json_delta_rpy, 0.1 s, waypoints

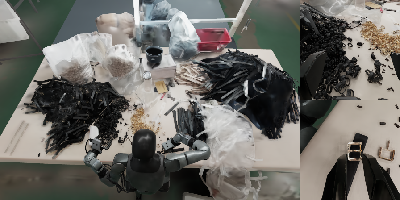R 127 -112 38, -35 55 -76, 85 52 -1, 18. L 158 281 149, 90 -34 -27, -35 -94 0, 82. Camera -153 -23 1159, 52 3 -85, 6 -100 1

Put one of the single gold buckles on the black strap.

{"right": {"position": {"x": 2.7, "y": -3.5, "z": -6.8}, "rotation": {"roll": -0.4, "pitch": 0.1, "yaw": 0.2}, "grip": 0.13}, "left": {"position": {"x": 0.0, "y": 0.0, "z": 0.1}}}
